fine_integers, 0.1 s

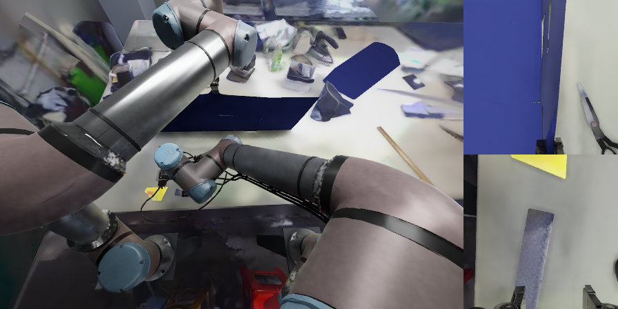R 273 175 56, -1 0 -100, 100 4 -1, 55. L 588 48 310, 0 0 -100, -100 1 0, 9. Camera 77 13 769, 44 -4 -90, -4 -100 2
27301,17477,5569,-21713,-22645,142,5470,58840,4750,30951,-22065,22305,-31,896

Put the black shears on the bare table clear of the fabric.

37492,14902,6819,-17988,-25663,55,6241,58828,4758,30966,-22061,22298,-33,0
